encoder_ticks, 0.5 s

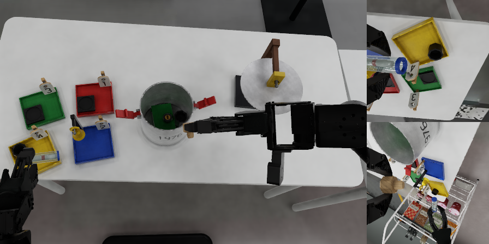R joints -53 -63 61 -105 61 -49 0, 423 -63 279, 15 85 -50, -42 51 75, 29. L joints 37 18 10 -138 107 -12 61, 370 345 147, 66 10 -74, 74 1 67, 28. Camera 168 21 962, 36 -9 -93, -2 -100 8
1448,1328,2737,856,2738,1486,2043,29,2469,2247,2161,475,3261,1917,2737,28

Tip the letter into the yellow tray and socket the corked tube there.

1448,1328,2737,856,2738,1486,2043,0,2346,2200,2022,601,3161,1728,2736,0
